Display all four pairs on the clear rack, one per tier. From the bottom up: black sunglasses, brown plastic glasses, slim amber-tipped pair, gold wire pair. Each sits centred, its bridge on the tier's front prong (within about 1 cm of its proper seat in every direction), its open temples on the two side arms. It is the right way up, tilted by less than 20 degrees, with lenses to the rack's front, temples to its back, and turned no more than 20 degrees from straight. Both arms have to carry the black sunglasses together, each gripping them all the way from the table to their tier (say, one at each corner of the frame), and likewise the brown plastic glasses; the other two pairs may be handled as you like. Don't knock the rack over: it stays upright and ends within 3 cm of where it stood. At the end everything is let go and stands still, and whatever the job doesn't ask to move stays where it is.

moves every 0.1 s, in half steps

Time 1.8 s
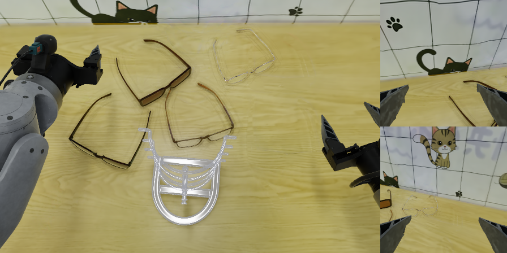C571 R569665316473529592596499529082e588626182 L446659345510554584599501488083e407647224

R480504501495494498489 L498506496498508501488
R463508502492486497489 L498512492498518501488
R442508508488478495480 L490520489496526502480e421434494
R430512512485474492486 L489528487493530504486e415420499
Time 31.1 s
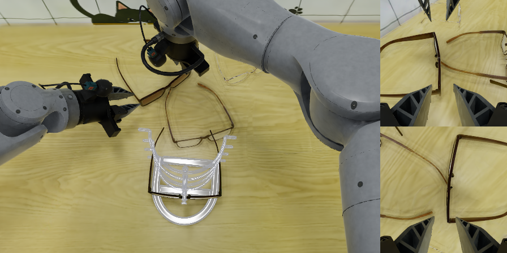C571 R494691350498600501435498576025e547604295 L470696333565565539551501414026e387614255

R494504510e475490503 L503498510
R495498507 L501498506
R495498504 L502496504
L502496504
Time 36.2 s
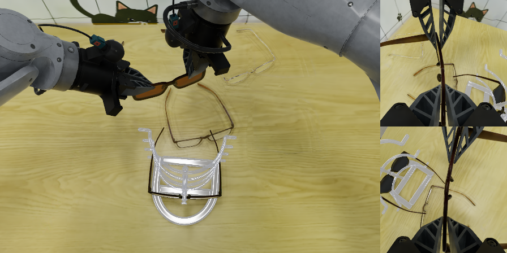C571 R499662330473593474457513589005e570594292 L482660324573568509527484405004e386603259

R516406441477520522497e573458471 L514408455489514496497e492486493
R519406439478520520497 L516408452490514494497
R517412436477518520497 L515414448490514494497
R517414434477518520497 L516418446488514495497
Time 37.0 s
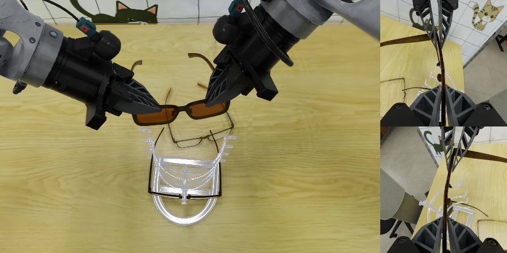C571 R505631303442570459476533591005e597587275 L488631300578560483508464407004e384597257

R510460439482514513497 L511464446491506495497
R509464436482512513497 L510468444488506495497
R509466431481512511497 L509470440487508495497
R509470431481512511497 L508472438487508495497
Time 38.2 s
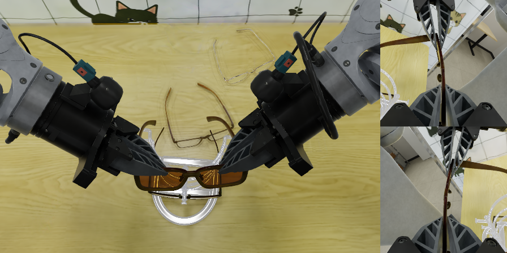C571 R508621277427552455486552584004e612589253 L491621275579550465497446416004e381593250

R498494483 L500496487
R498496483496500500497 L499498485496502500497
R498496483494502501497 L499498485
R499496485495502503497 L501498488e497486495
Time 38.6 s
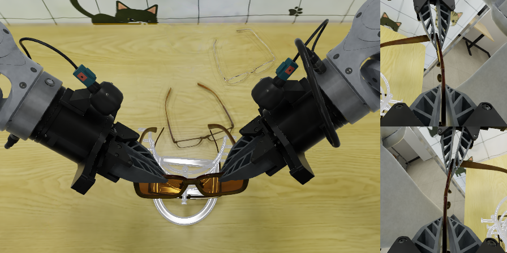C571 R508620274427551455487554583004e612588251 L491621273579549463496444417004e380593249

R500496491 L501500493e498486496
R498496496
R498498496
R498498496
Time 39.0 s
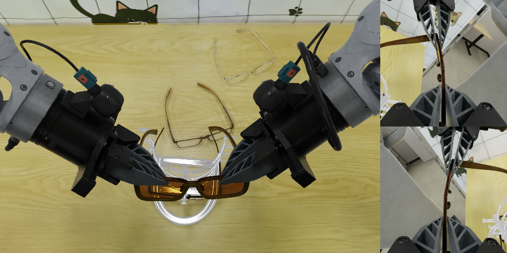C571 R508620274426551455487555583004e613588250 L492621272579549463496444417004e380592249

R498496496
R496496497
R499498498
hold
R500502478493502499497 L499502480493502499497
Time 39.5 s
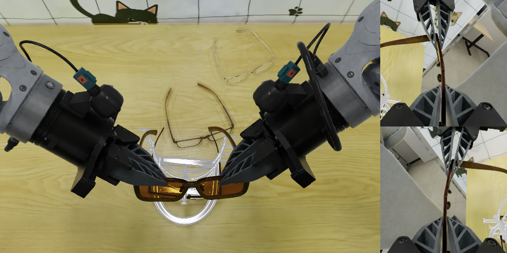C571 R508620273426550455487556582004e613588249 L491621272579549462496443418004e380592248

R499504456488504499497 L500506460487504500497
R501512439482506500497 L501514444482506500497
R502518432479506499497 L502518437479506499497
R504538449483504497497 L503540452483506497497
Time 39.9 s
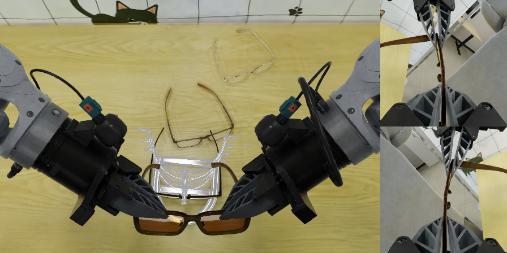C571 R508623262425545452491565575004e615590242 L492624261577544454493434425004e379593246

R505558469490504498497 L506558471487504497497
R502570481497502499497 L503570483496500500497
R498572487504500498497 L501574488502500499497
R498558492505498497497 L498558492504500498497
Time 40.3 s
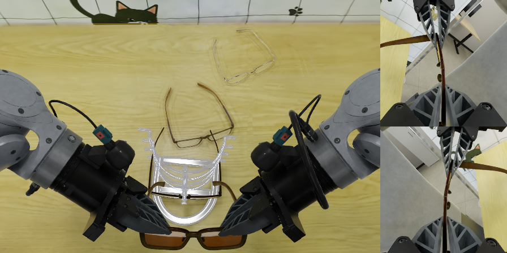C571 R509636259425546453493566575004e615591240 L492637258577542453491434425004e379595245

R498558492508496498497 L498558492506498499497
R499566494513498500497 L499566494513498500497
R500570496518498500497 L502568495518498500497
R504566498522498500497 L504566500520500499497
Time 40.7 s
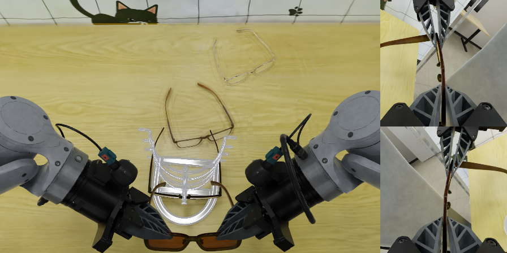C571 R509649259425551457492557582004e615593241 L492650258578548459492443418004e379597244

R503558505524498499497 L504558507522500500497
R503552510526500498497 L503552512524500499497
R500544513526498498497 L501546515524498499497
R500538513524498499497 L500538513521498498497
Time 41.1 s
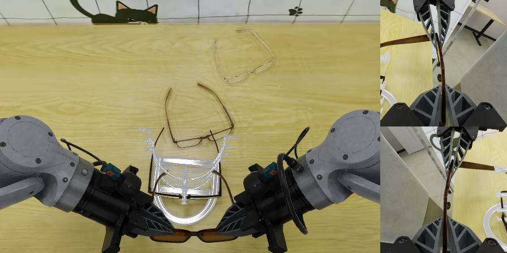C571 R509659262426558467492541591004e615594240 L492660261578554469492459409004e379599244

R497522508513498500497 L500522509513500500497
R499518507511498499497 L499518507509500500497
R499522512515498499497 L499520512513500500497
R498522510513500500497 L501522511512500501497
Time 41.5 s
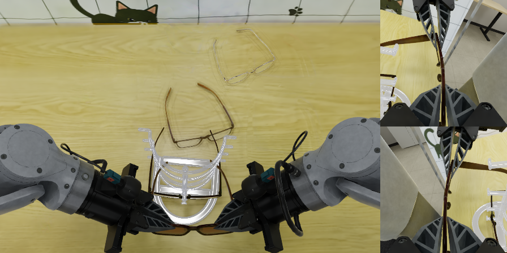C571 R509663264426561473492532594004e615594240 L492664263578556474492468406004e379599243

R499516507511500499497 L499516507509500500497
R499514507509498500497 L501514506506500499497
R499512507509498500497 L499512507506500499497
R499512507509500500497e500508496 L500512509507500501497
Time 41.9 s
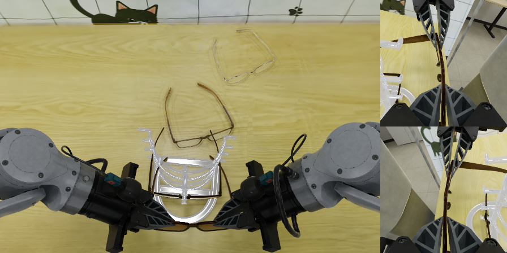C571 R509666265426562476491527596004e615595240 L492667265578558477492473404004e379599244

R499512507509500500497 L500512509507500501497
R500512504507500501497 L501510506
R502506504 L502506504
L502502504
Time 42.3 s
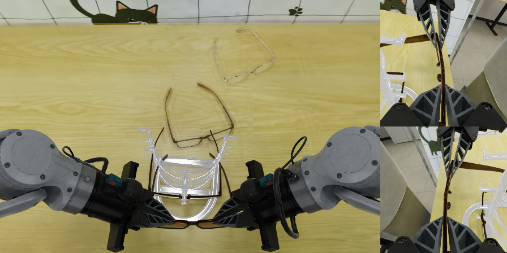C571 R509667266425563478492524597004e615596240 L492668266578559479492476403004e380600244

hold
hold
R497512508509502500497 L496512511509502500497
R494522514514504502497 L494522519514504502497
R489530519520506504497 L490528525520506504497
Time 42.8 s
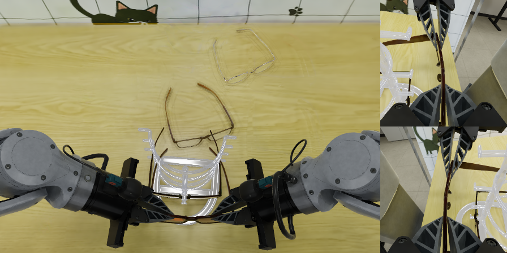C571 R508670269424563485494516599004e615596239 L491671269577561482490484402004e380600244

R486532527524506504497 L486530531524506504497
R484526530527506505497 L485524537525506506497
R485520532528506506497 L484516539526506507497
R490518534523506506497 L490512538524506508497
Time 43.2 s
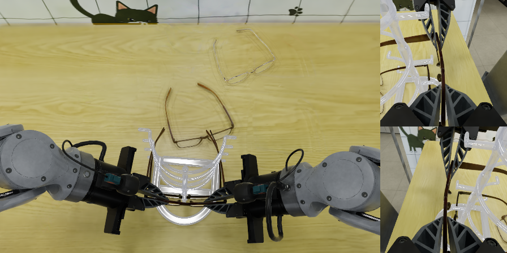C571 R505675275421562501498497600004e615598240 L488675276574566490486502401004e380600245

R495518531518504505497 L497512535519506506497
R498512519511502504497 L500508522511504504497
R498514510505502502497 L500512513
R500518509 L500516509504500503497
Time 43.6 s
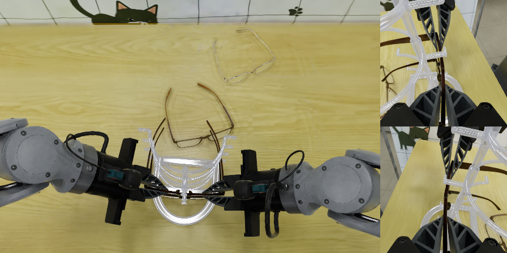C571 R505678279420560507500490599004e614599242 L488677281572569494484508402004e381601247

R499520507503500501497 L500518509
R498516505 L499514507503502501497
R499516503 L500514504
R500516500 L500514500
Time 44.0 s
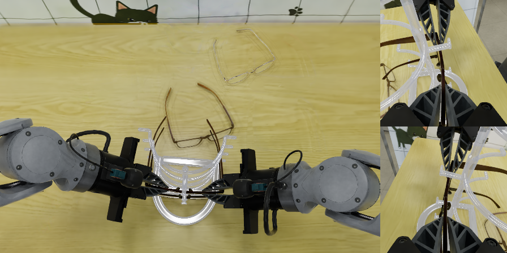C571 R505681280420559507501489599004e614601243 L488680282572569494483510402004e381602249

R499516498 L500516500
R499516498 L500516500498500501497
R499510498 L500510500
R499504498
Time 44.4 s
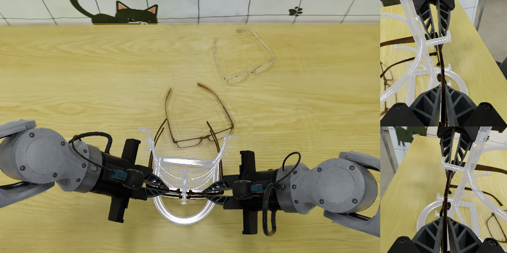C571 R505683280420559507501489599004e613602244 L488682282572569494483509402004e382603250

hold
hold
hold
R500502500500500500514 L500500500500500500514
R500500500500502500510 L500500500500500500510
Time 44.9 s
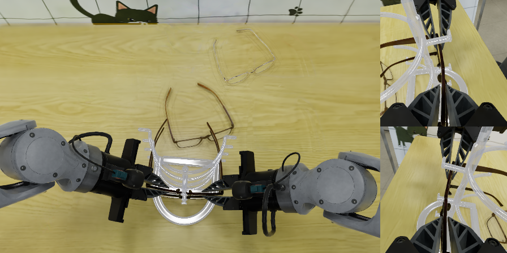C571 R505683280420559507501489599010e613602244 L488683282572569494483509402010e382603250

R500500500500502500507 L500500500500500500507
hold
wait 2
R515490499 L488488499
R528480498 L476476501
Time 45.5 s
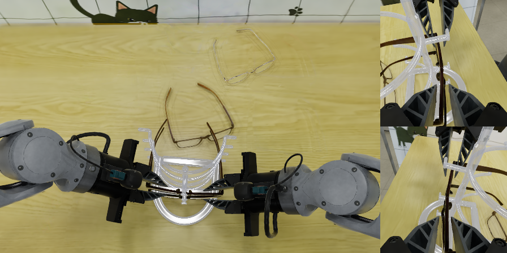C571 R506682279420559507501489599014e614600242 L487682282572570493483509402014e381602248

R536472500500498500500 L470466506
R536470505 L470466506
R543454506500500500506 L459458507497502499506
R548442503497498499506 L448448508492506497506
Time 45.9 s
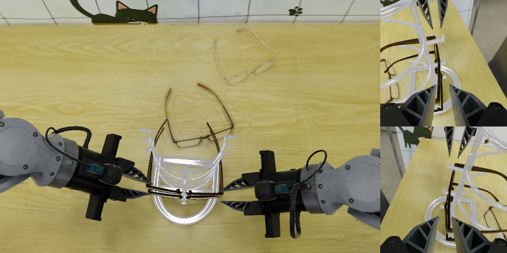C571 R514675278420560504498491600017e616595235 L479674281572569490481506402017e379598243

R550450525496492497511 L443458534489500496510
R548464543494488496508 L446474553489496496507
R539476548495490498500 L457486548492496497500
R523504551497492499500 L477504553498490496500
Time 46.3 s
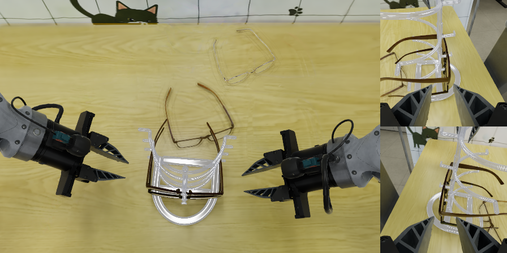C571 R523670284422562495490496599026e616594235 L470670290574566487483499401025e379596242

R515530557495490498500 L490522561500484496500
R509540560493488499500 L493530559500484496500
R504542563495488498500 L496532555501484497500
R500544563495490498500 L497532557503482496500
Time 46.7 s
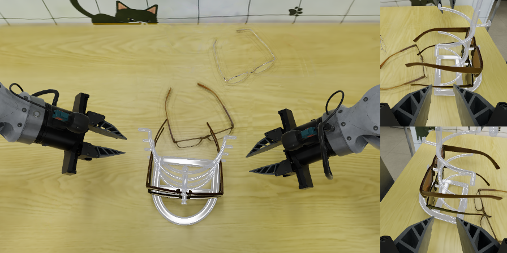C571 R526679295424563486482501598026e612599248 L469675302577564497495501400025e380599247

R497540557495490498500e467544565 L497530553503484496500
R493538559493488499500e460548564 L492530553501484497500
R491538563493488499500 L492526557500482496500
R489538563493488499500 L491526558500482496500
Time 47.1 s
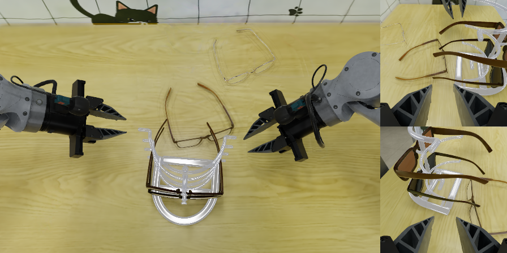C571 R527687306427564476474506596026e604607261 L467681314578562507508502400025e382602251

R484528559493488499500 L491522554500486496500e512526516
R483520553493490499500 L492516546500488496500e511526513
R483514546496492500500 L494512538498490496500
R485512538497494499500 L494510529499492498500
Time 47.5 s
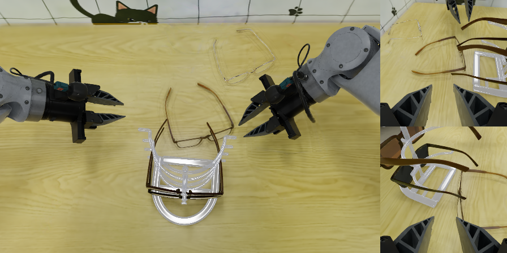C571 R526692315430564468468511594026e594613272 L465684323579560513516501401025e384606254

R488506526 L497506521501494497500
R490504520498496501500 L497504517501494497500
R494506519 L499504516
R491504518498498501500 L500504513500496500500
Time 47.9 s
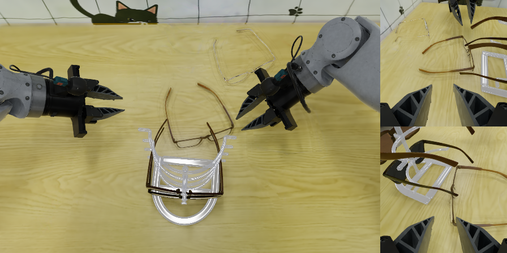C571 R525694319432564466465513593026e588615277 L465685326579560516520501402025e385607255

R492504515 L500502513
R494504514496498502500 L499504512499496498500
R493504512 L499504512
R490504512 L498504510
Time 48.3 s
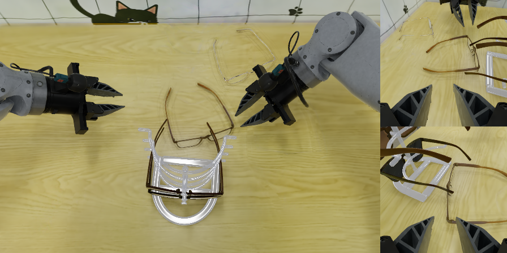C571 R525696321432564464464514592026e584616279 L464686328579559518522500402025e386608256

R492500506e486494513 L501500506
R495496504e492490511 L502498504
R500496504 L501496502
R496496506
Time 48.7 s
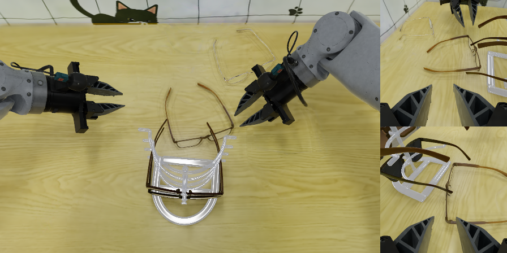C571 R524696321432564463464515592026e583615281 L464686329579559518522500402025e386608256

R495496504
R495496503
R496496502
hold
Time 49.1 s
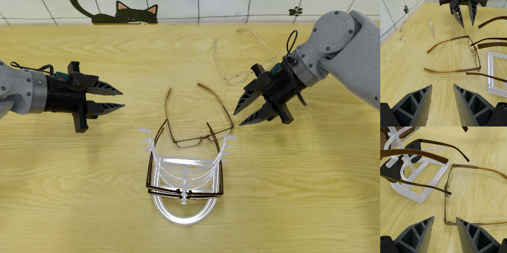C571 R524695321432563464464514592026e582615281 L464686329579559518522500402025e386608256

hold
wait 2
R486514494
R475526485500498500500
R475526481
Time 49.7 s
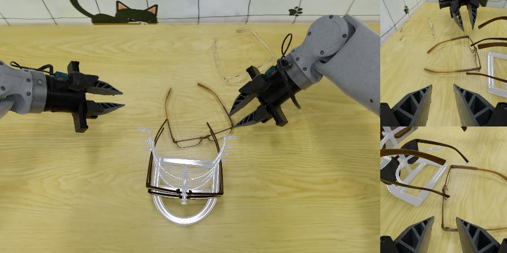C571 R521698321431563464464514592026e582616281 L464686329579559518522500402025e386608256

R480524483
R484522486
R486520485
R488516488
